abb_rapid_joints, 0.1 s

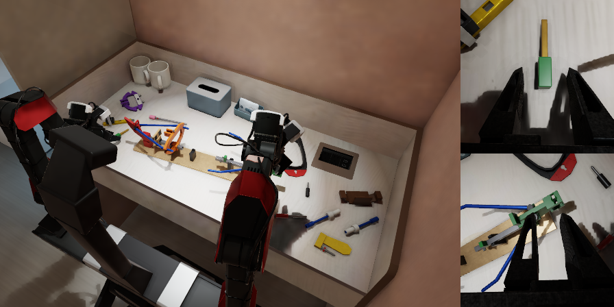R joints 18 97 -82 33 -10 35, 374 -235 201, 71 4 -71, -24 -93 -29, 19. L joints 13 100 -15 -36 -17 13, 304 375 17, 73 -5 -68, -6 -100 1, 36. Camera -192 -428 854, 57 35 -74, 52 -85 0
T_ROB_R: MoveAbsJ [18.1,97.3,-81.9,32.6,-9.9,35.2], vmax, fine, tool0;
T_ROB_R: g_MoveTo 19.5;
T_ROB_L: MoveAbsJ [13.0,100.0,-15.4,-35.5,-16.9,13.3], vmax, fine, tool0;
T_ROB_L: g_MoveTo 36.1;

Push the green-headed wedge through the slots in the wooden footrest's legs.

T_ROB_R: g_MoveTo 20.2;
T_ROB_L: MoveAbsJ [12.6,101.9,-15.3,-37.5,-16.7,13.5], vmax, fine, tool0;
T_ROB_L: g_MoveTo 35.0;
